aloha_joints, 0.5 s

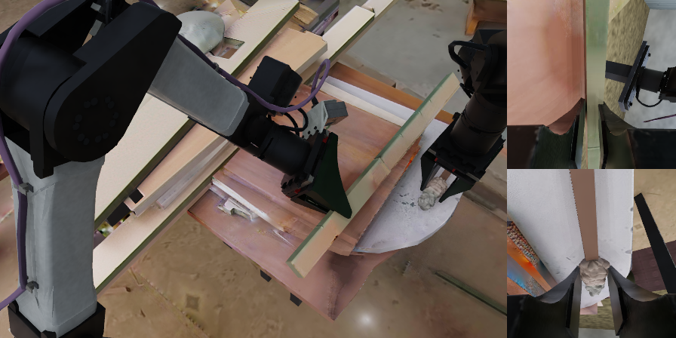R joints 1 113 67 -41 -1 39, 321 -220 -23, 5 2 -100, -62 -79 -5, 28. L joints -30 118 59 -2 56 -24, 245 -64 17, -18 -86 -48, -28 -43 86, 14. Camera -79 5 551, 58 10 -81, 11 -99 -5
[-0.520, 2.051, 1.026, -0.030, 0.977, -0.412, 0.16, 0.017, 1.968, 1.166, -0.716, -0.019, 0.682, 0.32]

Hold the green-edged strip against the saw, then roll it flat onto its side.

[-0.520, 2.036, 1.038, -0.058, 0.961, -0.401, 0.39, 0.025, 1.961, 1.169, -0.657, -0.003, 0.690, 0.48]
